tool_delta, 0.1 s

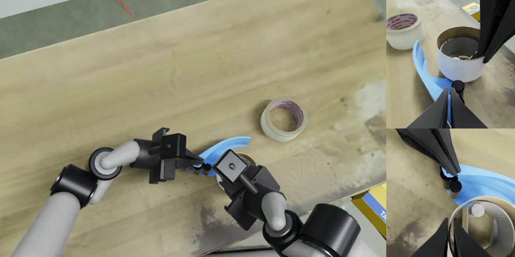R 87 654 106, -47 78 41, 66 0 76, 6. L 33 662 154, 92 40 -1, -3 4 -100, 3. Camera 726, 3 95 32, 100 -4 0

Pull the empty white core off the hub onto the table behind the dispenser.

R502500495500500500494 L490508502499498497499
